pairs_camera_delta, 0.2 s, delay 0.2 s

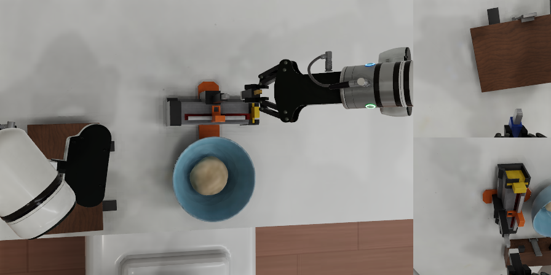R 72 -66 691, -85 1 53, 2 100 2, 13. L -302 22 669, -47 -7 88, -13 99 1, 12. Camera 854, 22 1 -98

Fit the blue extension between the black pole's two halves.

R: position x=+32 y=-2 z=-9 rotation rx=+0.2 ry=-0.2 rz=+0.2 grip=-13 | L: position x=+45 y=-14 z=-12 rotation rx=-0.2 ry=+8.8 rz=-0.9 grip=-12
